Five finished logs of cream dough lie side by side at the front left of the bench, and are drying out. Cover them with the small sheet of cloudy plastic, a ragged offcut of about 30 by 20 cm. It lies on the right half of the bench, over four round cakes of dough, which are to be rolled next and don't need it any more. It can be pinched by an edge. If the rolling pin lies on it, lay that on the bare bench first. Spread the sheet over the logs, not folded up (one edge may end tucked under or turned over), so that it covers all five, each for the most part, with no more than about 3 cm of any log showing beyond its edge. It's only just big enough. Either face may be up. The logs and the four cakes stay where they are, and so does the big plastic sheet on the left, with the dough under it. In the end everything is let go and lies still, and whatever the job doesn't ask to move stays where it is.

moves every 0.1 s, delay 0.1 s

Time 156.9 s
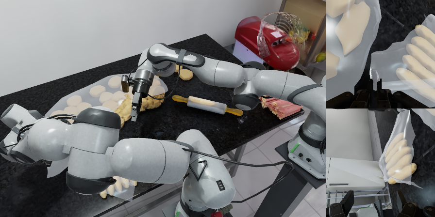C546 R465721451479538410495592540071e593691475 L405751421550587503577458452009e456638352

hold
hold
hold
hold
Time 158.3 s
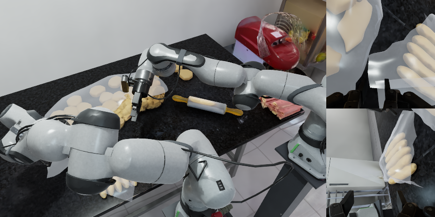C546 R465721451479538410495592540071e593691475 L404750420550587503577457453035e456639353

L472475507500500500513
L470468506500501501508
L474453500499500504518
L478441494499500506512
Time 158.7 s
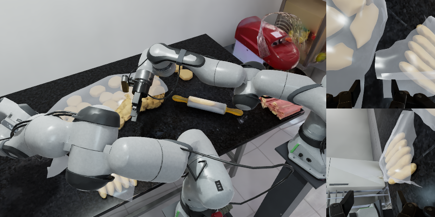C546 R465721451479538410495592540071e593691475 L397743421549587501578457454054e455639356

L482430486497499508521
L485422480495499509512e521461491
L488418478495498510523e524459491
L489419477494498511513
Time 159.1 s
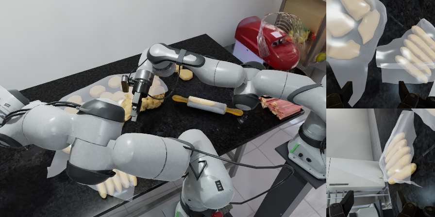C546 R465721451479538410495592540071e593691475 L390724419543590500581462456076e458633356

L494445482495499508512
L498470488496500505500
L502490494498500502500
L504501497
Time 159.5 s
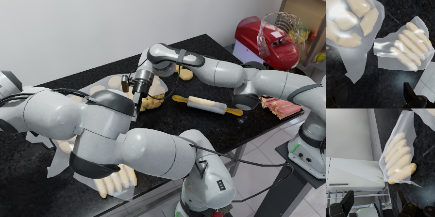C546 R465721451479538410495592540071e593691475 L387707415536593497585467459088e463625355

L504504498
L504504498
L503503498
L502502498
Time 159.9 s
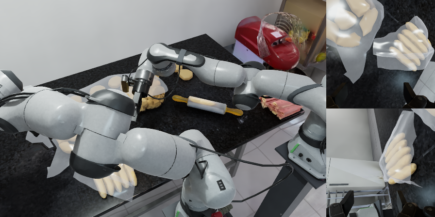C546 R465720451479538410495592540071e593691475 L387707415536593497585466459088e463625355

hold
hold
L499498501
L499498501
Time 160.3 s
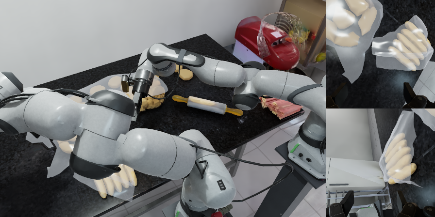C546 R465720451479538410495592540071e593691475 L388708414536593497585466459088e463625355

L500497501
L500498500
hold
hold
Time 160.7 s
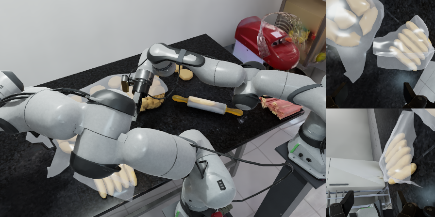C546 R465720451479538410495592540071e593691475 L388707414535593497585466459088e464625355

hold
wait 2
R499499503e498495499
R497499512501502500500e498491500
R495498525503505499500e497486501
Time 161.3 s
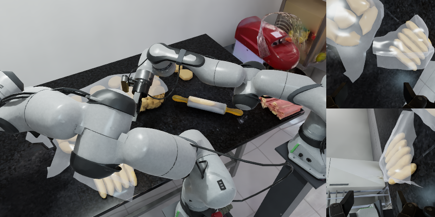C546 R465720452478538410496592540071e593690475 L388707414535594497585466459088e464624355

R493497540505508498500e497479503
R494497555507511496500e497472505
R496496569507514495500e498464506
R500495580508516493500e498456506
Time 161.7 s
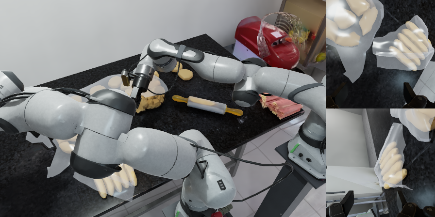C546 R462719462471542414501590544071e593686476 L388707414536593497585466459088e464624355

R506496587510517491500e498447504
R513497589511518489500e498436501
R521497588511518487500e498425496
R529497583510518487500e498412489
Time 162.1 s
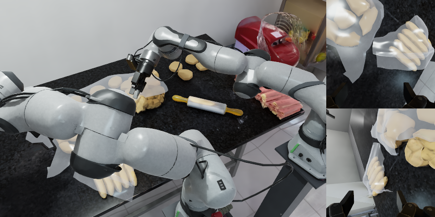C546 R463717488459551424515585550071e595679482 L388707414536593497585466459088e464624355

R542503576511518484500e498398481
R559513567511516480500e500385472
R576525555512514476500e501372461
R593537542512512473500e503360449
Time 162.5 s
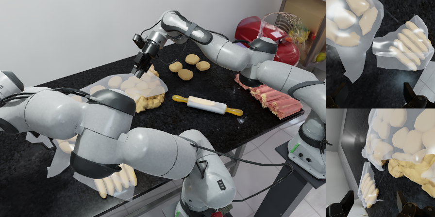C546 R466706512449559437526580554071e602670491 L388707414536593497585466459088e464624355

R607545530513511471500e505349437
R597550516510509474500e497359429
R606551506512509474500e502350419
R589551496510509480500e496363416
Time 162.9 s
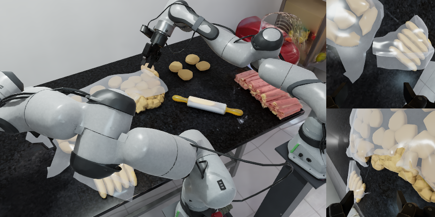C546 R479704525457572445540570559071e609660496 L388707414536593497585466459088e464624355

R594548487512508483500e505355408
R603544477515507485500e516344401
R596542473515506487500e514347400
R611535469520504488500e527333392
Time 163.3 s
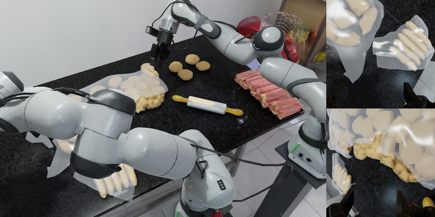C546 R490708529468579448549561562070e611655497 L388707414536593497585466459088e464624355

R602530469519505492500e526335391
R597527468519505493500e525336391
R594524469520505495500e524336390
R613519466526502493500e537321380
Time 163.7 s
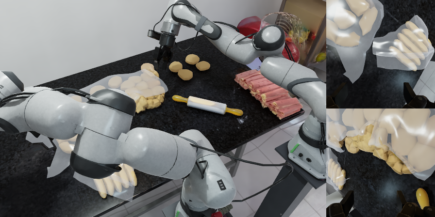C546 R495711528474580446552558562070e612654498 L388707414536593497585466459088e464624355

R609515468527502494500e535321378
R602510469527503497500e533322377
R614507462532500498500e548311368
R610505461532500499500e548312369
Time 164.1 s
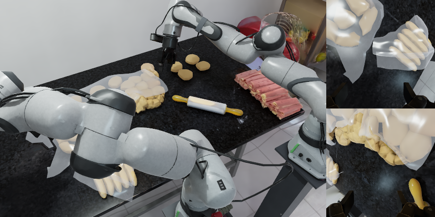C546 R501714527481582445555555563070e613653498 L388707414536593497585466459088e464624355

R608505461532500500500e548312369
R607506462532501500500e548313369
R607508462531501500500e547314369
R608509463531501500500e547315369
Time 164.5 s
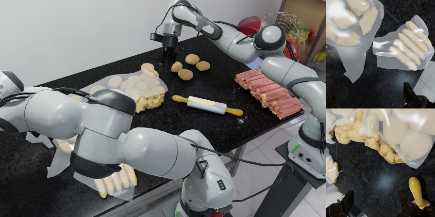C546 R501713527482582446555554564070e613653498 L388707414535593497585466459088e464624355

R608510464531501500500e547316370
R608509465531502500500e547316370
R608509467531502501500e548316370
R608508468532502501500e548316370
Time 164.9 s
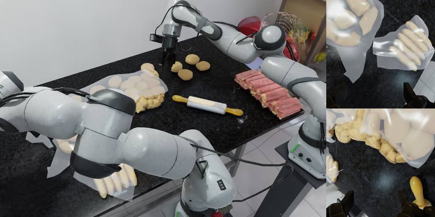C546 R501714525483582445554554564070e613652498 L388707414535593497585467459088e464624355

R608508469532502501500e548316370
R608507470532503501500e548316370
R608507471532503501500e548316370
R608506471532503501500e548316370
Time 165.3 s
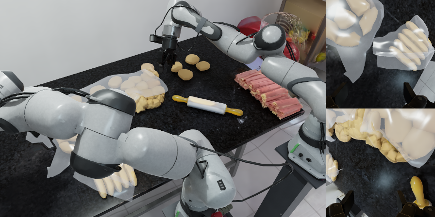C546 R501714525483582445554554565070e613652498 L388707414535593497585467459088e464624355

R608506472532503501500e548316370
R608505473532504501500e548316370
R608505473532504501500e548316370
R608504474532504501500e548316370
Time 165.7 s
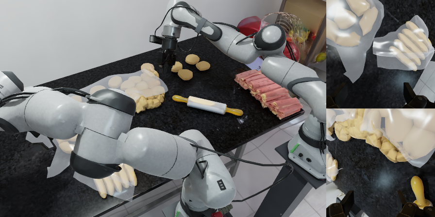C546 R501714524484582445553554565070e613652498 L388707414535593497585467459088e464624355

R608504474532504501500e548315370
R608503475532504502500e548315370
R608502475532504502500e548315370
R607501475532504502500e548315370
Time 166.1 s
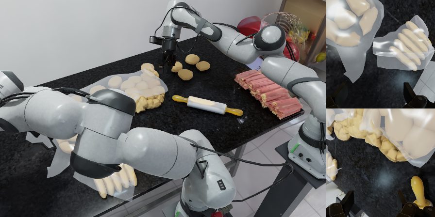C546 R501715524484582444553554565070e612653498 L388707414535593497585467459088e464624355

R607501476532504502500e548314370
R607501476532504502500e548314370
R608501476532504502500e548314370
R608501476532504502500e548314370
R608501476532504502500e549314370
R608501476532504502500e549314370
R608501476532504502500e549314370
R607501476532504502500e549314370
R607501476532504502500e549314370
R607501476532504502500e549314370
R629500469537500500500e563303360
R649501462542496498500e576293350
R663500455547492497500e589285340
R672497450551490499500e602280332
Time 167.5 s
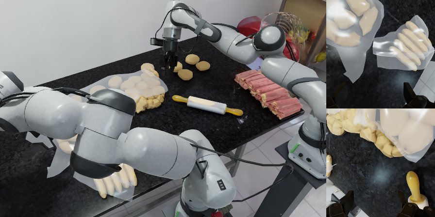C546 R506717523491583445553550568070e612652497 L388707414535593497585467459088e464624355

R677495445554487502500e614277324
R679494442556485506500e625275318
R680494440558484509500e635275313
R678495438559483514500e643276310
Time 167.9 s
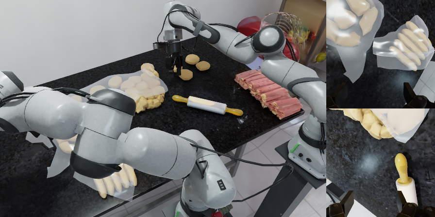C546 R516718522507585448552541575070e610649495 L388707414535593497585467459088e464624355

R681496437559482515500e649276308
R682497436560481516500e653276306
R681499436560481517500e654277305
R673500436560482520500e654279307
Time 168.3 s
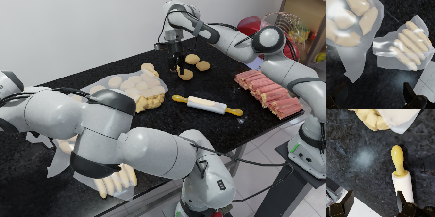C546 R521717521515585450551537578070e610648494 L388707414535593497585466459088e464624355

R662501437558484524500e656282309
R659502438558485526500e657283311
R658502439557486526500e658284312
R658502441557486527500e659284313
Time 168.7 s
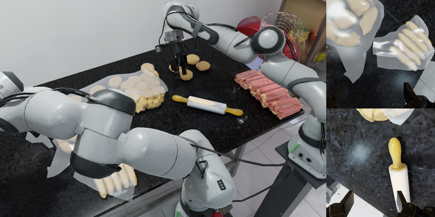C546 R523716520519585451549535580070e609647492 L388707414535593497585467459088e464624355

R659502441558486526500e659284313
R659502442558486526500e659284313
R659502442558486526500e659284313
R659502442558486526500e659284313
R659502442558486526500e659284313
R659502442558486526500e659284313
R659502442558486526500e659284313
R659502442558486526500e659284313
R659502441558486526500e659284313
R659502441558486526500e658284312
R658502441558486526500e658284312
R658502440558486526500e658284312
R497501499499500500509
R494501501499500500509
R492500504500500500507
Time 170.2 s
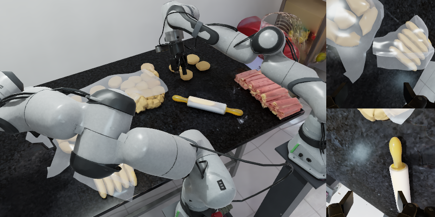C546 R524717519521584450549536580076e608648492 L388707414536593497585466459088e464624355

R485494514502502503509
R479481531505504507509
R473465549508507511507
R472453559510510514500
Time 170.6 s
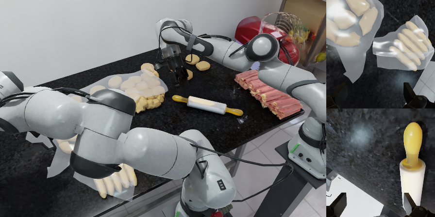C546 R527728507534577445546537581089e604654490 L388707414536593497585466459088e464624355

R473449560510510515500
R475449557510510515500
R475450553509509515500
R475452550509509514500
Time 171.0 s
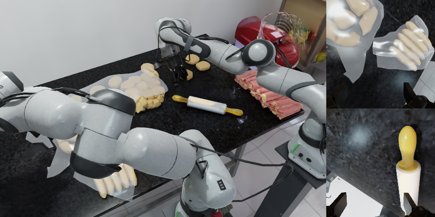C546 R526728510533577446547536581089e601658488 L388707414536593497585466459088e464624355

R475452549509509514500
R475452549509509514500
R477451549508510514500
R479451548508510514500
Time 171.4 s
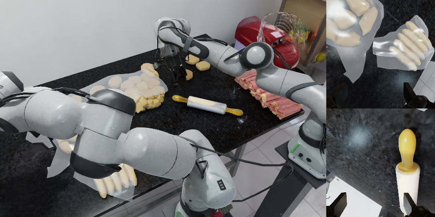C546 R525728511533578447547535581089e600660487 L388707414536593497585466459088e464624355

R482453545507509513500
R484459539506508511500
R487465533505507509500
R490472526503505507500
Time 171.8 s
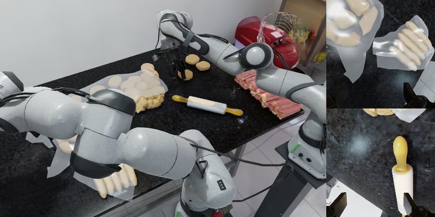C546 R522722516526582449548535581089e599661487 L388707414536593497585466459088e464624355

R492479520502504505500
R495486513501503504500
R496492507
R497497501
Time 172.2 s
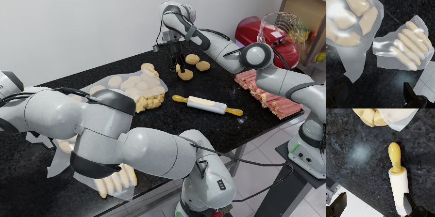C546 R520717522519585451549535580089e599661487 L388707414536593497585466459088e464624355

R498499498
R498500497
R498500497
R498500497
R498500497
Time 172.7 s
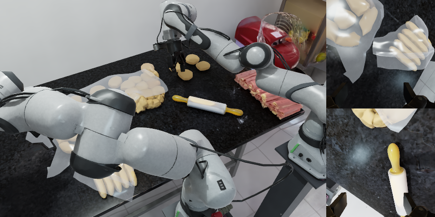C546 R520716523518585451549535580089e600661487 L388707414536593497585466459088e464624355

R498500497
R498500498
R498500498
R498500498
R498499498
R498499499
R498499499
R498498499
R501499497
R503500495
R504500495e478538476
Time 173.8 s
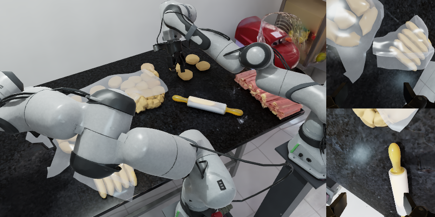C546 R520717522519585450549536579089e599661487 L388707414536593497585466459088e464624355

R506499494e473542468
R510499496e468544460
R516506505505503497500e469542460
R521513513507505494500e476534467
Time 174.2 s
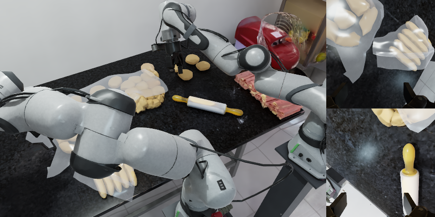C546 R517713516516583446543543579089e597664484 L388707414536593497585466459088e464624355

R523514517507506493500
R525513521507506493500
R526511522507506492500
R526510521507505492500
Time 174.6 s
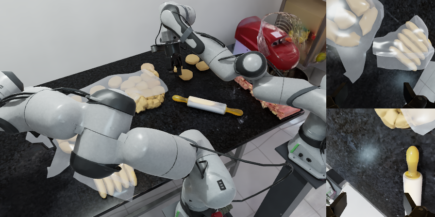C546 R517715515515583446543544579089e592669478 L388707414536593497585466459088e464624355

R523508520507505492500
R518505518507505493500
R515501517506505494500
R512499514505504495500
